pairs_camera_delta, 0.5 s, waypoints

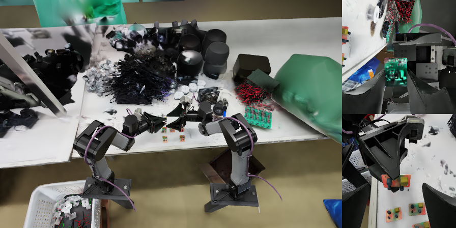R -12 31 994, -100 -5 -1, 3 -68 74, 77. L -40 37 1000, 76 -42 49, 3 -74 -67, 30. Camera 1003, 2 -53 -85

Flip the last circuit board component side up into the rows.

R: position x=-10 y=-2 z=+0 rotation rx=+0.2 ry=-0.1 rz=+0.4 grip=+1 | L: position x=+0 y=+0 z=+0 grip=-10
